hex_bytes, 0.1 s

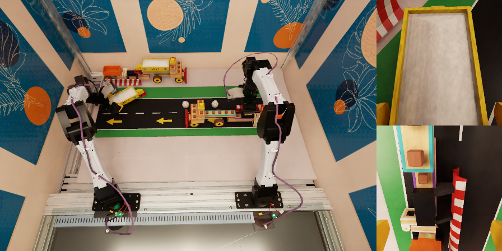R 274 824 598, 2 100 1, -4 -1 100, 93. L -381 892 671, 63 67 40, 54 0 -84, 92. Camera 943, 0 87 50, 100 0 0

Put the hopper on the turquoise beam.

8008008008008008000008027FF810800800800003
